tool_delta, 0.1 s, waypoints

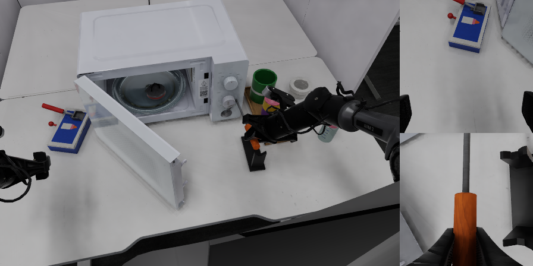R 137 659 476, -53 81 24, 84 54 3, 18. L -386 576 343, -9 75 65, 99 0 14, 100. Camera 796, 0 80 59, 100 0 0

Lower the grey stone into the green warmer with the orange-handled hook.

R510496496500505498483 L500500501500500500501
